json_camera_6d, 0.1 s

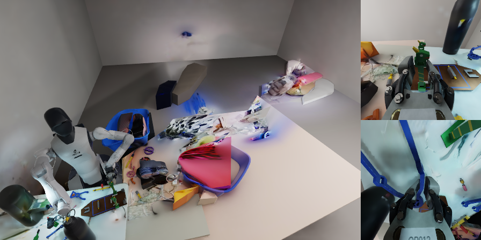R -908 831 1450, -23 83 51, -45 -56 70, 10. L -614 572 1610, 38 50 -78, -92 25 -29, 29. Camera 1658, 0 -78 -62
{"right": {"position": [-0.908, 0.831, 1.450], "rotation": [-0.863, 0.066, -0.502, -0.448, -0.559, 0.697], "gripper": 0.010}, "left": {"position": [-0.614, 0.572, 1.610], "rotation": [-0.051, -0.830, -0.556, -0.923, 0.251, -0.291], "gripper": 0.029}}

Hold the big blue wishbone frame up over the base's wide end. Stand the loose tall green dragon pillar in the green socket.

{"right": {"position": [-0.908, 0.831, 1.451], "rotation": [-0.862, 0.066, -0.502, -0.449, -0.559, 0.697], "gripper": 0.000}, "left": {"position": [-0.612, 0.575, 1.614], "rotation": [-0.052, -0.831, -0.554, -0.922, 0.253, -0.293], "gripper": 0.000}}
